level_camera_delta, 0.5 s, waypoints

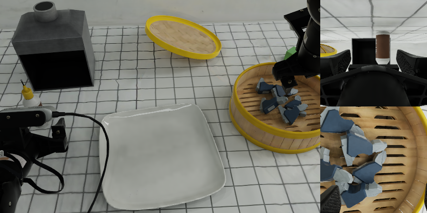R 283 408 443, 20 94 28, 95 -26 18, 73. L -253 470 384, -4 37 93, -100 0 -5, 89. Camera 527, -1 74 68, 100 1 0

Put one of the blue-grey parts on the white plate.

R501499502499501498500 L496500503503498500499
